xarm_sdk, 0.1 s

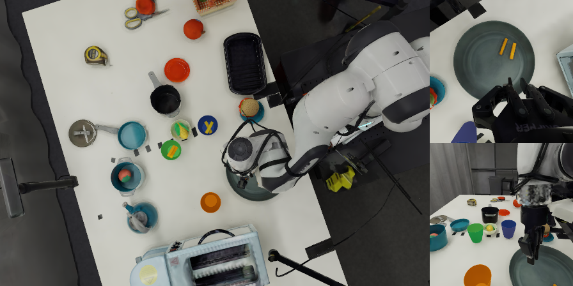R 477 105 104, -7 24 -97, 56 81 17, 26. Camera 586 53 1369, -3 -8 -100, -95 32 0
arm.set_servo_cartesian([477.1, 105.5, 104.2, 170.3, -11.1, 147.2])
arm.set_gripper_position(250)

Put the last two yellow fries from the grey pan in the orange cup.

arm.set_servo_cartesian([420.4, 146.3, 90.3, 179.4, -15.0, 131.9])
arm.set_gripper_position(254)
